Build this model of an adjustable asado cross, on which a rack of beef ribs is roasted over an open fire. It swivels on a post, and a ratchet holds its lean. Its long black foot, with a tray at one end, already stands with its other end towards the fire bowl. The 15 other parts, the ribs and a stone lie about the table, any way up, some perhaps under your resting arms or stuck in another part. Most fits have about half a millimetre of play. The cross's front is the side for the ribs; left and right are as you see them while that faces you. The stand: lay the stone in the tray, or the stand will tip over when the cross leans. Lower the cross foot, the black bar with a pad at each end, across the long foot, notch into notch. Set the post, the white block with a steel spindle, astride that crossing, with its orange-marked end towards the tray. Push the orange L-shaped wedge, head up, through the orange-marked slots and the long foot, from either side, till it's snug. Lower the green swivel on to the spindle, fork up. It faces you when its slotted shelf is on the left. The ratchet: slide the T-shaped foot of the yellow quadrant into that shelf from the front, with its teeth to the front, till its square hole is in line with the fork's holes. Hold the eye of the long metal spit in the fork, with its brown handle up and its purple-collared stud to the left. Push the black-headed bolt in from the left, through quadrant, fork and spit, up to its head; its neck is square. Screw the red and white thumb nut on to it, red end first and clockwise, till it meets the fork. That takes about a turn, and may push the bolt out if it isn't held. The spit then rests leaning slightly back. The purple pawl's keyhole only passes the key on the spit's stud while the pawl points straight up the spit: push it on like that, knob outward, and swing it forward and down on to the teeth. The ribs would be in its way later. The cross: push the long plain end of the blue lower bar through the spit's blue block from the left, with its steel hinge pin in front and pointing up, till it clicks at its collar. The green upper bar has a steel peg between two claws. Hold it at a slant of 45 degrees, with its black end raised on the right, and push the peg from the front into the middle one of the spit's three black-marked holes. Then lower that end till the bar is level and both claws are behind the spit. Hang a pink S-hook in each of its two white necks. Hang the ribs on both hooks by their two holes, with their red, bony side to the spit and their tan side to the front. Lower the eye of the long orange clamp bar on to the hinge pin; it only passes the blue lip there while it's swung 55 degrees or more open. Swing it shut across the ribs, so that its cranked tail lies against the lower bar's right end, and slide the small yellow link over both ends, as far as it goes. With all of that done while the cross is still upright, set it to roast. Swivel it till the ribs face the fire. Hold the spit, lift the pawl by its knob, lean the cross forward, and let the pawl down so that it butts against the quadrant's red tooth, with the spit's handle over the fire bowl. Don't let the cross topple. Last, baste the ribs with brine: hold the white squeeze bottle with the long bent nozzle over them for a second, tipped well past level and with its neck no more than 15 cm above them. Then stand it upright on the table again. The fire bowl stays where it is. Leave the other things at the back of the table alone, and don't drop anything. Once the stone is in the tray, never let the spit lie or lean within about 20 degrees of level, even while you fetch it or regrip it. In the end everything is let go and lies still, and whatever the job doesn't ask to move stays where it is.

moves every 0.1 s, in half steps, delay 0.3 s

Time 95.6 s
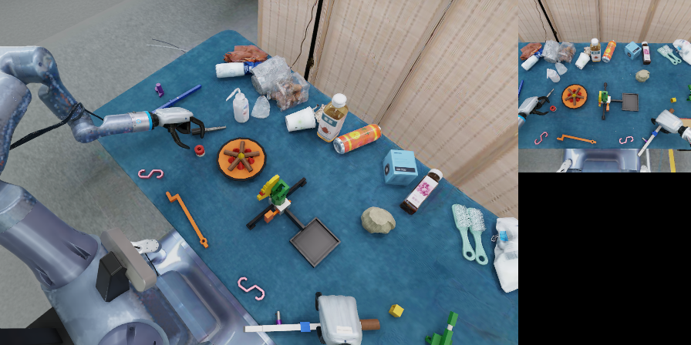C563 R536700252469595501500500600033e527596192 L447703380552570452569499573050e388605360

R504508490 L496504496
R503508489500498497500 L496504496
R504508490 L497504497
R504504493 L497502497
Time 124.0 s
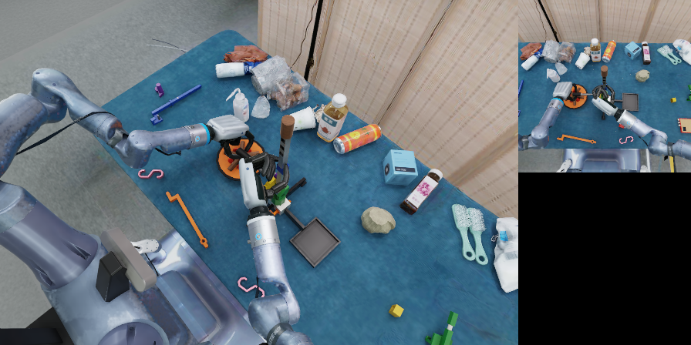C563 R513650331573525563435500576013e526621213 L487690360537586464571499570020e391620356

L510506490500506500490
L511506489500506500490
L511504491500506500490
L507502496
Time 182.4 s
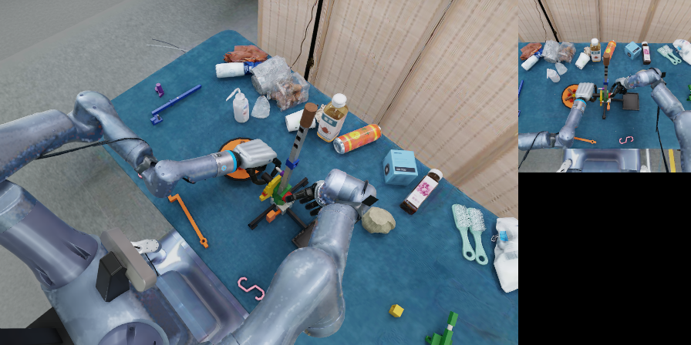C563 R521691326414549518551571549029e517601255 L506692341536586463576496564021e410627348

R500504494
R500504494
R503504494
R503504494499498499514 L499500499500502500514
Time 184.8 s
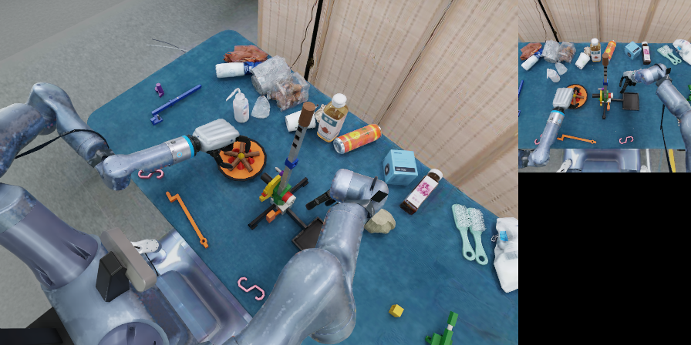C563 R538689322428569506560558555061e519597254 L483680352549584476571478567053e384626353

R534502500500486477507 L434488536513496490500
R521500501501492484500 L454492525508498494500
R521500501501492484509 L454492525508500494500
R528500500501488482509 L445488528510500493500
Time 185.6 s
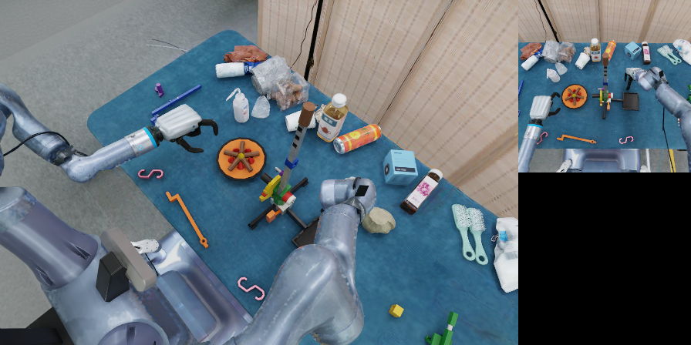C563 R549690321447585496564542564071e519593254 L462676363560579487565461565053e362620349

R530504498500484477507 L434490539513502496500
R521500501501488484500 L455492526510502498500
R521500498500490486509 L455492526511502500500
R525500500500488480509 L447490529510502496500
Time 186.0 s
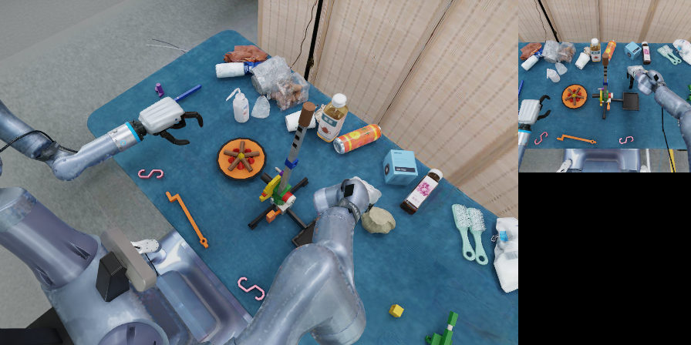C563 R554691320459591493564535569076e519593253 L451674369563577492564454562053e355615346

R531502497500486477507 L433490540514502497500
R518502498497486483500 L455492526510502498500
R527506495498484479509 L483496509
R541510495500482472509
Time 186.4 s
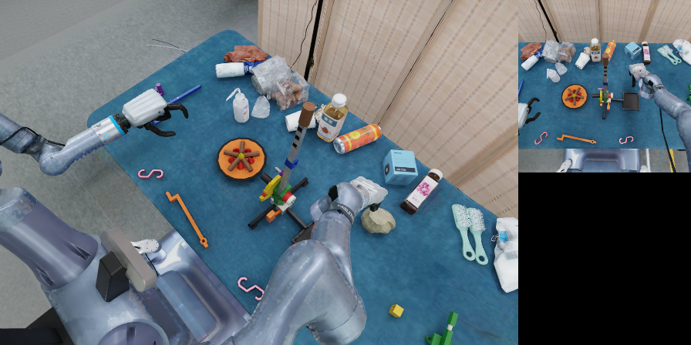C563 R560691320471595491563526573081e519592254 L441672375565576496563448558053e351611345

R552512489495476462508
R551510491497478463506
R545512491498480467505
R541510492500482472500
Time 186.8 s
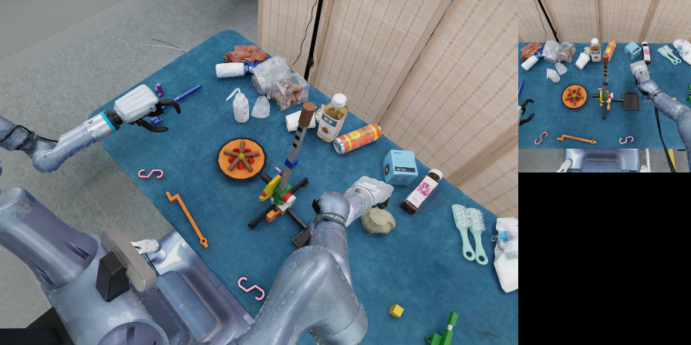C563 R568692319490599488558516580087e520595252 L437672377565576498563446556053e349609344

R531508494498486479500
R520512494498492487500
R514516497501496493500
R508518497500498494500
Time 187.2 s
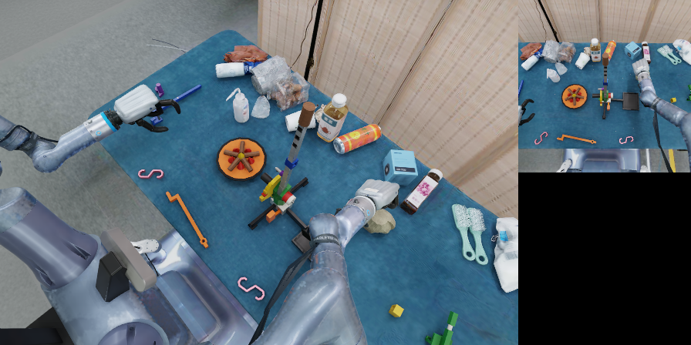C563 R577694318513598487549505587088e522604248 L437672377565576498563446556053e349609344

R507516496499498496500
R504516499500498497500
R508514497500498497500
R504516499500496497500
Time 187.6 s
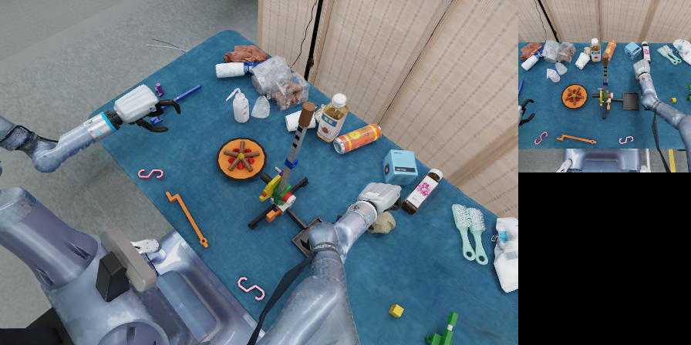C563 R580696317520597488547502588088e522609246 L437672377565576498563446556054e349609344

R504512499
R500508500
hold
R496502501
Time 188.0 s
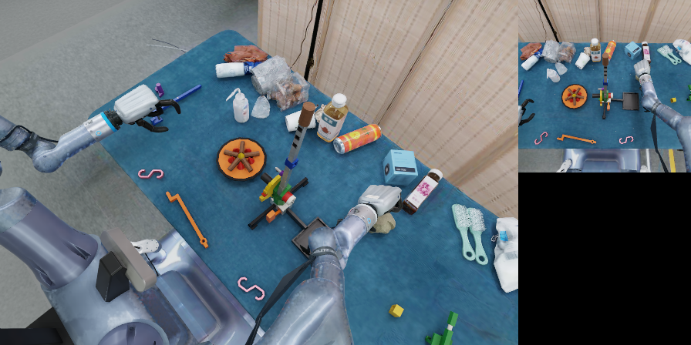C563 R582699317523597488545501589088e521612246 L437672377565576498563446556054e349609344

R496502501
R496502501
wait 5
R501510499501502499500
R503518497501504499500
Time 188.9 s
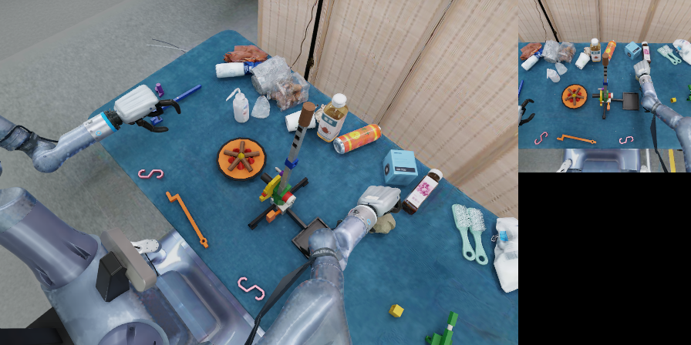C563 R582699317523597488545501589088e521614246 L437672377565576498563446556054e349609344

R503518494
R503514497500504500500
R503514497
R501516499500504500500
R501514499
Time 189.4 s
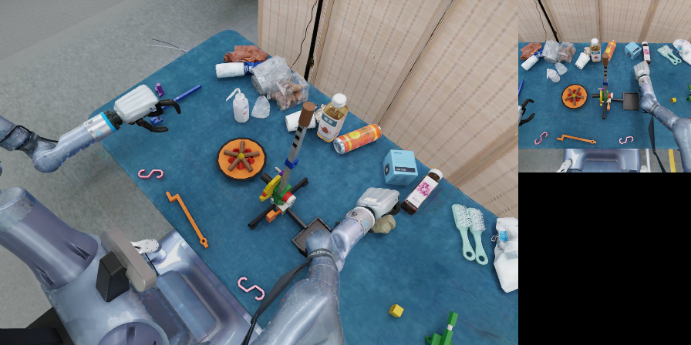C563 R582702316523597488547500589088e520617246 L437672377565576498563446556054e349609344

R503508503500502500487
R503502506500500500487
R500502506499500501460
R497502503499500501460
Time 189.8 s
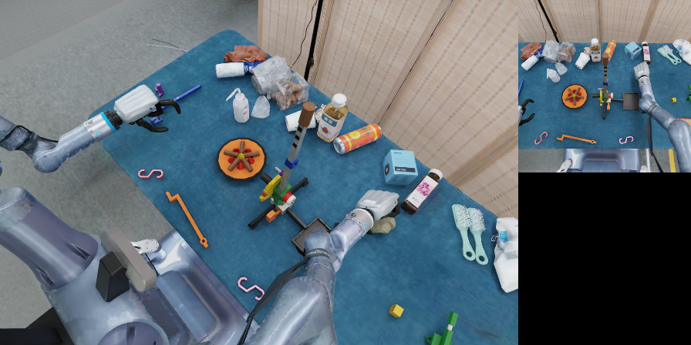C563 R583705316523597488549500587088e518619247 L437672377565576498563446556054e349609344

R496502501500500500460
R496502501500498500460
R499502501500498500460
hold
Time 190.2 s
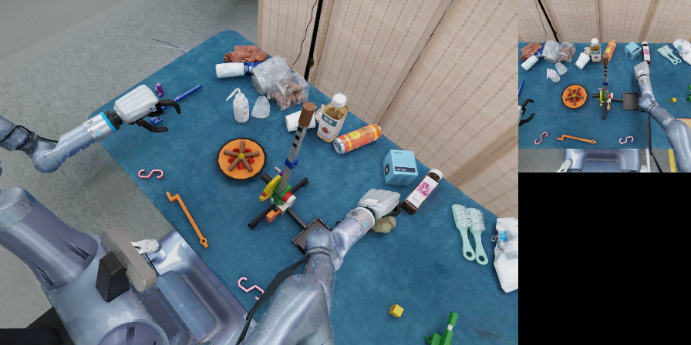C563 R583705316523597487549500587074e517620248 L437672377565576498563446556054e349609344

hold
hold
hold
R496480499 L488510527497492509490
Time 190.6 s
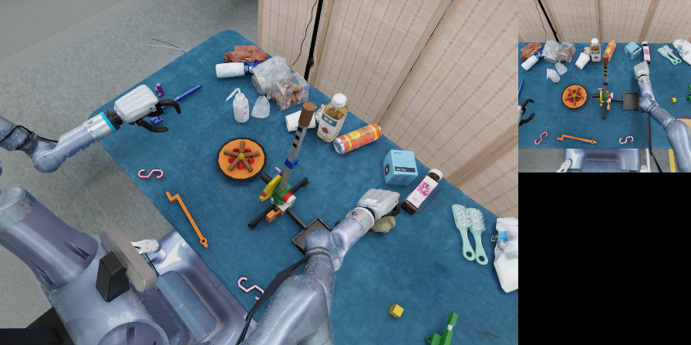C563 R583705317523597488549500587074e517620248 L437672377565576498563446556054e349609344

R493460499 L477518553495484517490
R501448499 L475518560495482517495
R491448489503500494490 L478518557493482516500
R466458481503496494490 L477520561492482517500
R453474479501494496490 L478516557493482516500
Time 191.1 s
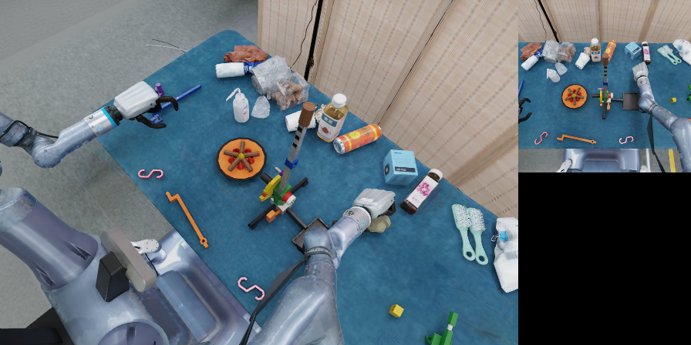C563 R579703316520597487547502588074e520615246 L434674383560580501563452561051e350606345

R459476479503496494490 L479516555496482516494
R459476476503496491490 L479520555493482516494
R452480478503494494490 L479518558493482516500
R449482478501494496490 L478518560493482516500
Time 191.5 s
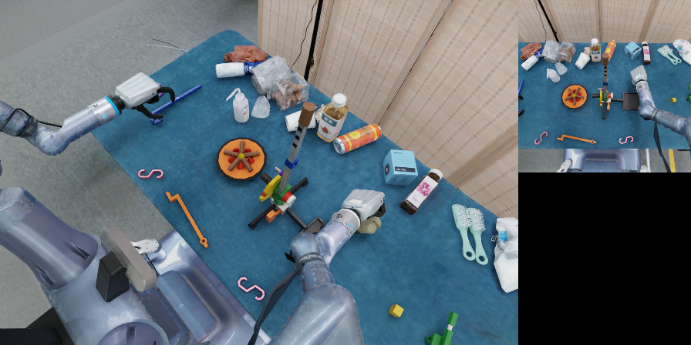C563 R569698313520597488544502590074e524608243 L429678395549587505559463571049e352602347

R452480478503494494490 L478518560493482516500
R450482479503494494490 L477518558495482517500
R447482479503494494490 L479516558493482516494
R447482479503492494490 L479518558493482516494
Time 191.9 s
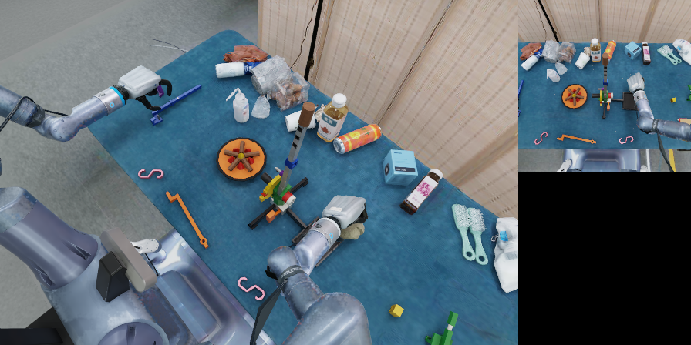C563 R556697308521597489539502592074e526606240 L424683406538592506554473580045e356600351

R446486481504492496490 L479516558493482516500
R466502489504496496490 L478518560493482516500
R484518496 L478520562492480517500
R497520497 L481520554493482516500
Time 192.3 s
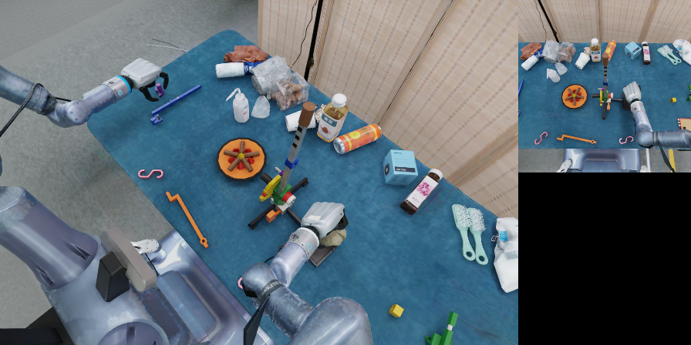C563 R543696304522597490533502594074e526607239 L419687418525597506546483587039e363598355

R503506500 L485520550493484513495
R510494504 L484520548493484513495
R513488507 L488516544494484511500
R511488506 L493512533494488509500
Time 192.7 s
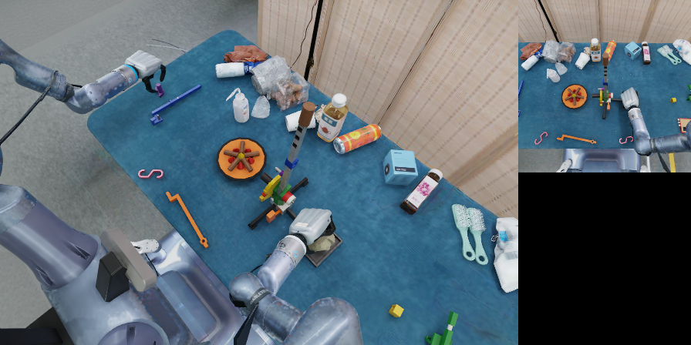C563 R537701302523597491532502595074e525612239 L413691430512599504536492593038e372597358

R510488504 L497518520496492504500
R511488506 L499520513497496503500
R507492504 L499522507
R506494503 L500514508499498501500
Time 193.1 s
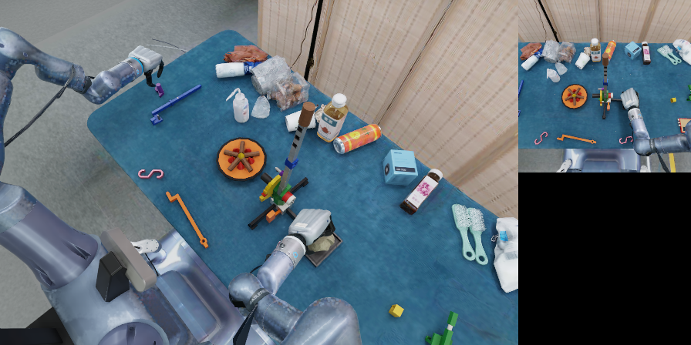C563 R537701302523597491532501595074e525612239 L410694438503600502527498596035e380599360

R504496501 L502512507
L503512506499498501500
L500514506
L502514507499496501500
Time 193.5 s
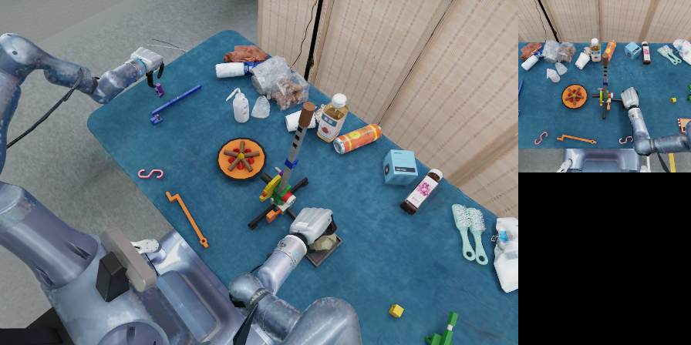C563 R538700302524597492532500595074e525612239 L409698440501600501525499597035e383602360

L501508504
L506502500
hold
hold
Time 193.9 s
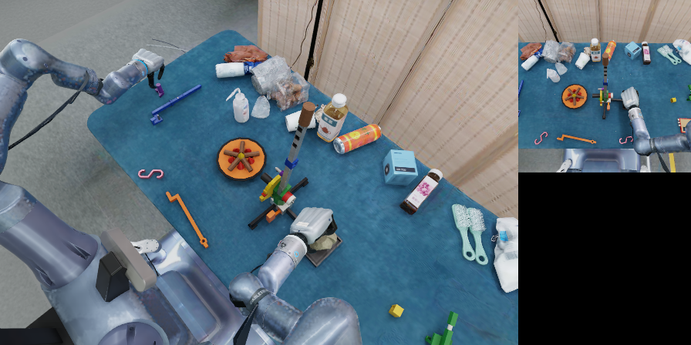C563 R539699302524597492532500595074e525612239 L408700441500600500523500597035e385605360

R500508500
R501514499499498501490
R497518497
R497518497
R497518500
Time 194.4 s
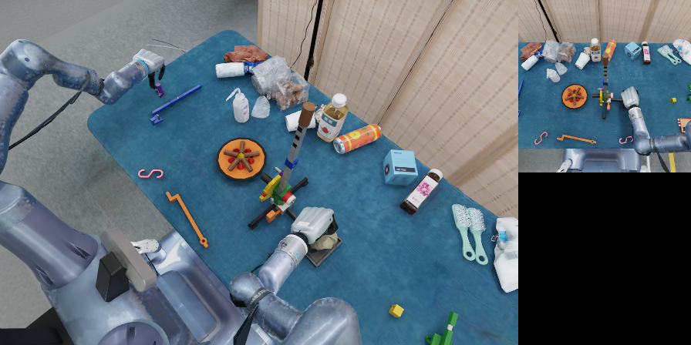C563 R539700302525597492533499595074e524613239 L409700441500600500523500597035e386605360

R496520499
R494516497
R494510497
R496506499
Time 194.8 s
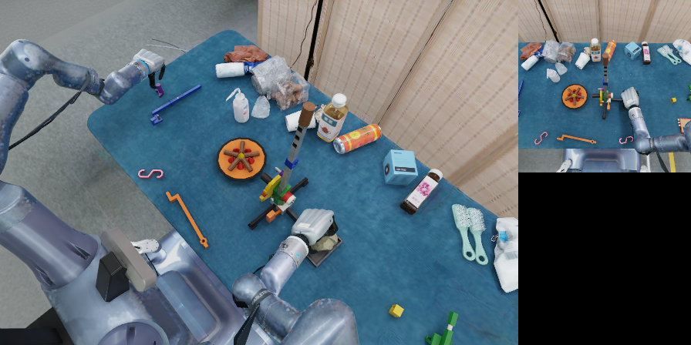C563 R540702302524597492532500595074e524614239 L409700441500600500523500597035e386605360

R496504499
R496504499
R496504499
R496502499
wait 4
L500512500
L500520500
L500522497
L499518499
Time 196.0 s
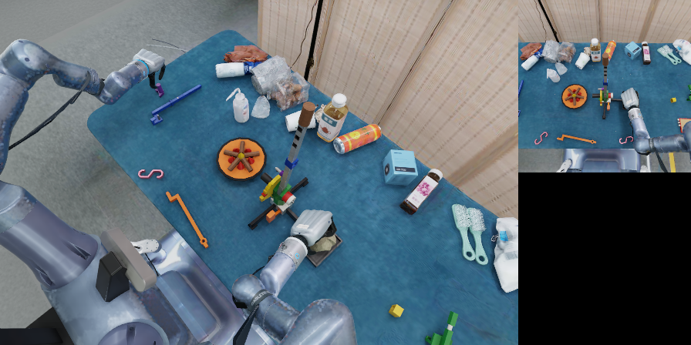C563 R539704302524597492532500595074e524615239 L409700441500600500523500597035e386605360

L499516499
L500518497
L499518499
L497514500500500500483
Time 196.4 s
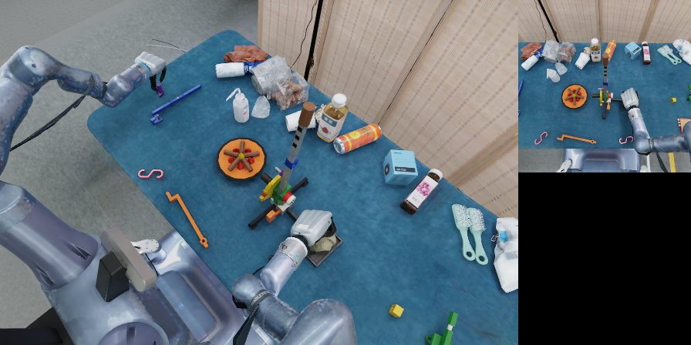C563 R539704302524597492532500595074e524615239 L409704441500600500523500597035e387608359

L497512500500500500483
L497508500500500500478
L499506499500500500486
L499504499500500500490
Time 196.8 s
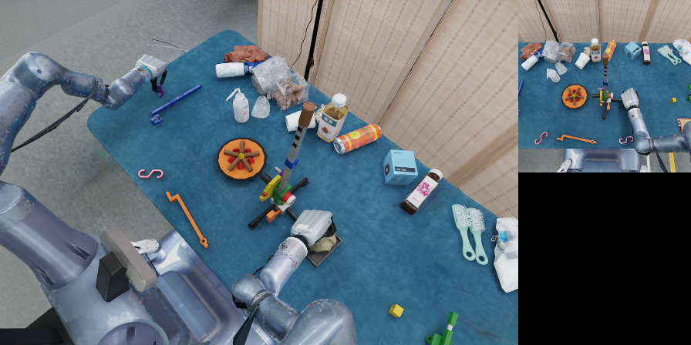C563 R539704302524597492532500595074e524615239 L409706441500600500523500597021e387611359

L499504499499500499490
L499504499499500499490
L499504499
L500504497
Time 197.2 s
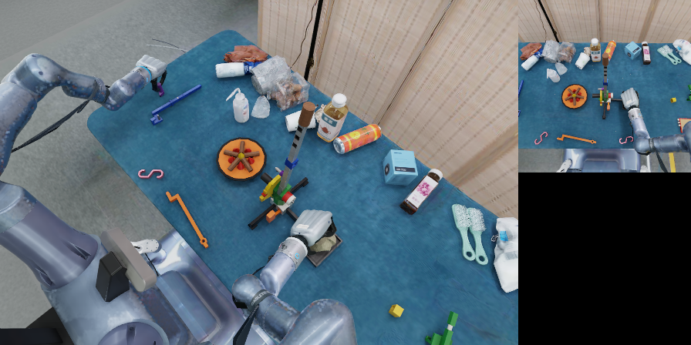C563 R539704302524597492532500595074e524615239 L409707442500600500523500597014e388612359

L500504497
L500502497
L500502497
L500502497
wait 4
R500502500499500499519 L503472494
R500502500499500499519 L506442491497498500490
R500500500500500500515 L502442507
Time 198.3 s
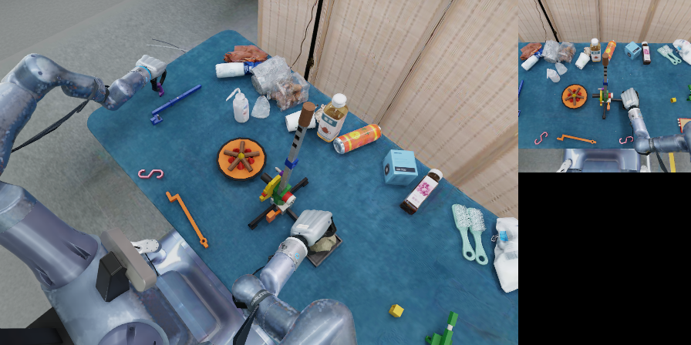C563 R539704302524597492532500595074e524615239 L408707442500600500523500597014e387611359

R497498500500500500514 L518446501497494494490
R494494497500500500513 L539458474486494492490
R496492496500500500508 L552448470483494489490
R497494497500500500505 L532462487491496492490
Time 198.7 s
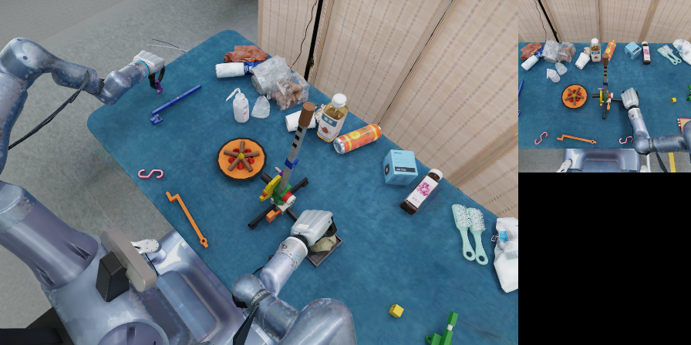C563 R539704302524597491532500595082e524615239 L409700439501600496522504598014e386603360

R497478497503500500500 L531466485491494492490
R494462494506498503500 L539464471484492490490
R496450493506500503500 L556456465481492487490
R500468494 L537468483490494490490
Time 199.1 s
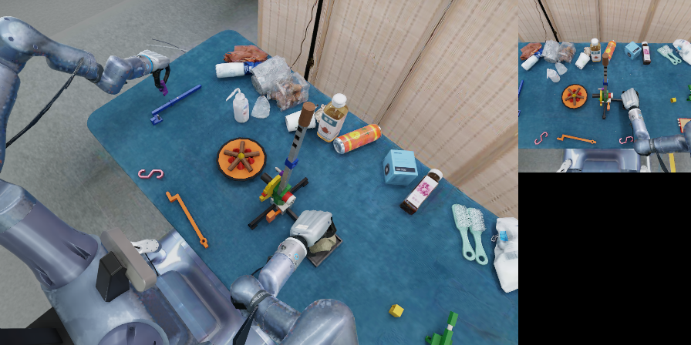C563 R538702301524597492532500595088e524614239 L417695432507599485519514597014e388593361

R505470480511500503500 L535472481489494492490
R511464463518498507500 L541470470484492490490
R519460449521498507500 L559462463483490486490
R515474467513500504500 L537472480489494492490
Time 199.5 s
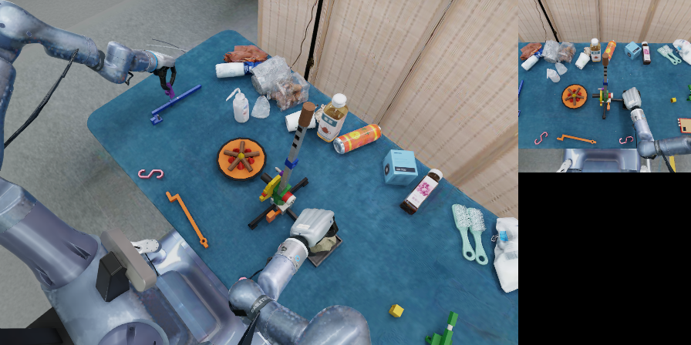C563 R537695300522597496532497595088e527609235 L424690424514595473517524596014e391585360

R512476467513500504496 L538474478489494492490
R508468463520498508500 L543472470484492490490
R516464449520498508500 L559470460480490486490
R511478466513498504500 L536478477487492490490
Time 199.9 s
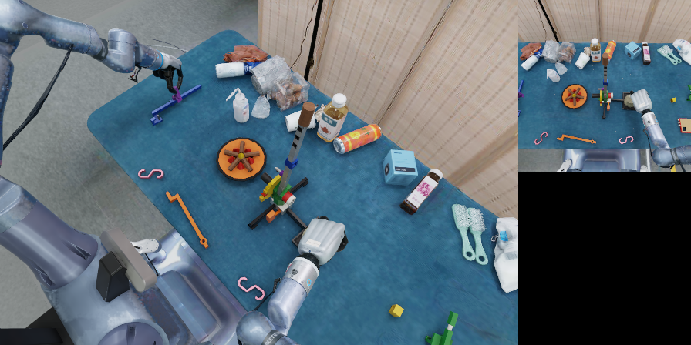C563 R540688293517598509531486594088e530605223 L432686417521590463515535593014e394581359

R511482466513498504494 L534480477489492492490
R511478463520498508494 L542478468484492490490
R521474450520500505500 L555474458480492489490
R514482466511500503500 L538482473487494493490
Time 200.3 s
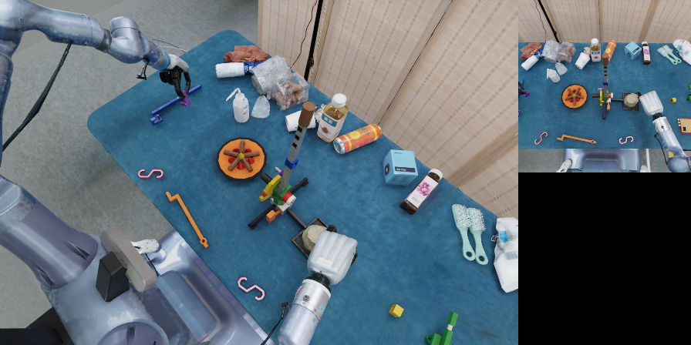C563 R542682286512597522531476592088e531602211 L441683409529584453513545588014e394580359

R512486467513500504493 L538484473487492493490
R511484463518498507493 L543484464483492492490
R518484450520498505500 L557482453480492489490
R511488466513498504500 L538486470487494493490
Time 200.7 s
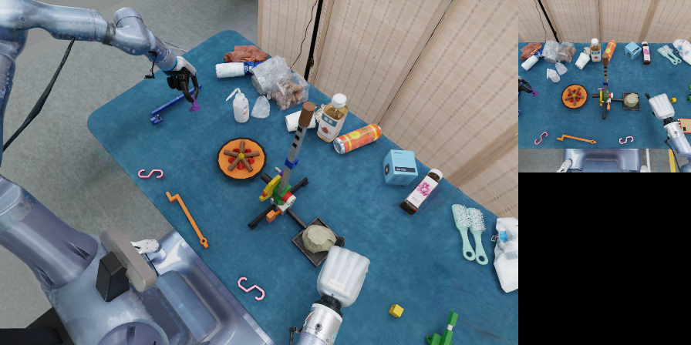C563 R544678279506594534533466588084e530600202 L449680402536576445512554583014e396580359

R511492466511500503489 L535486470487494493490
R511490463518500507489 L542486463483494492490
R516492452521500507500 L556484451477494489490
R508496469513498504500 L538488470484494493490
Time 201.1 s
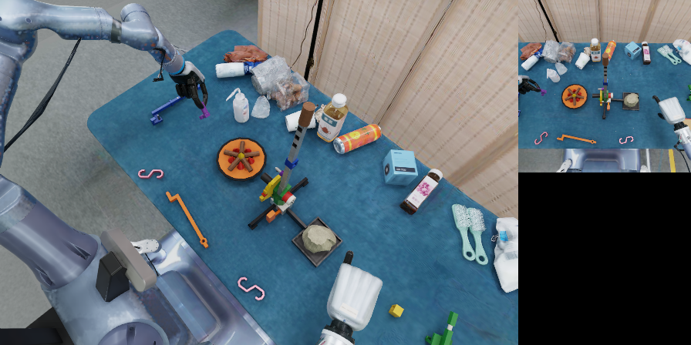C563 R546675272501589545534457584075e528600195 L458678394543566439512563577014e398582359

R508496469513498504486 L536488468487494493490
R508492463520498508486 L543486461483492492490
R514494452521500507494 L556482451479494490490
R507498470513500504500 L536488468487496493490
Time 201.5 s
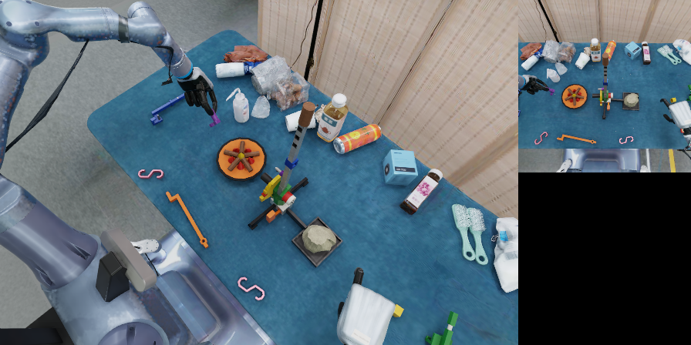C563 R549673264496583556536449578063e526603190 L466676386550555433513572568014e400585360

R501502487 L538488467486496492490
L543486461481492490490
L553484451479492490490
L536488468486496495490
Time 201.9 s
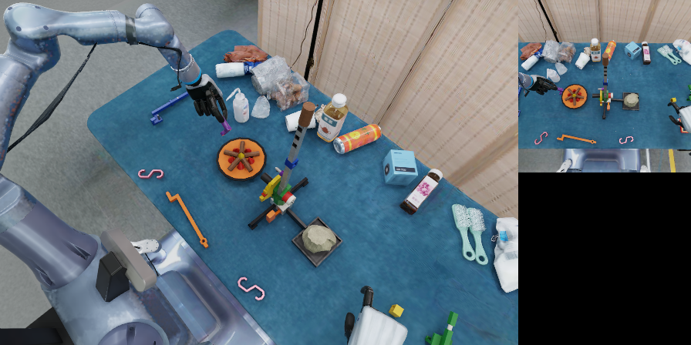C563 R551671258493576565538442572052e523607187 L475674377555543429515579560014e403588359

L536488468487496493490
L543488461483492492490
L553486448477492489490
L536488466486496492490
